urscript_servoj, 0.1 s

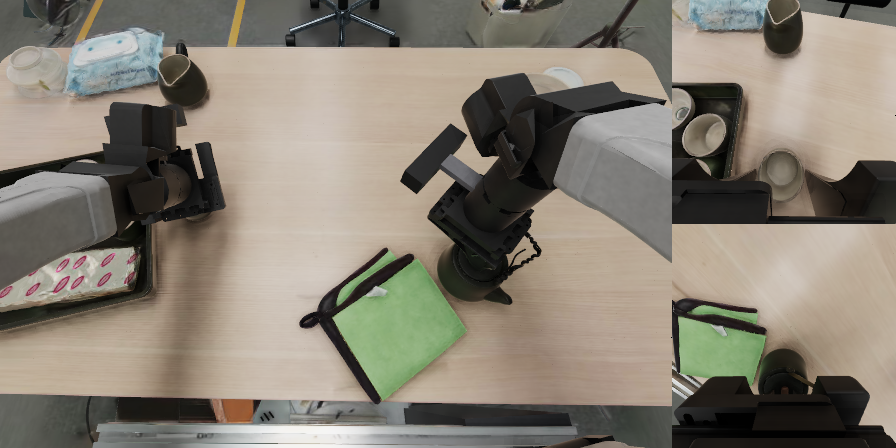R joints 10 95 70 -62 -3 -36, 267 -224 80, 5 6 -100, 71 -70 0, 29. L joints -9 103 60 -12 -12 -16, 402 212 23, 58 12 -80, 19 -98 -1, 73. Camera 105 -14 548, 43 -1 -90, -5 -100 -1
servoj([0.1686, 1.6521, 1.2185, -1.0792, -0.0476, -0.6209]) # right
rq_move(155) # right
servoj([-0.1595, 1.7940, 1.0468, -0.2156, -0.2156, -0.2736]) # left
rq_move(3) # left

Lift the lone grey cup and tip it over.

servoj([0.1652, 1.6529, 1.2088, -1.0591, -0.0567, -0.6176]) # right
servoj([-0.1455, 1.8074, 1.0692, -0.2071, -0.1916, -0.2519]) # left
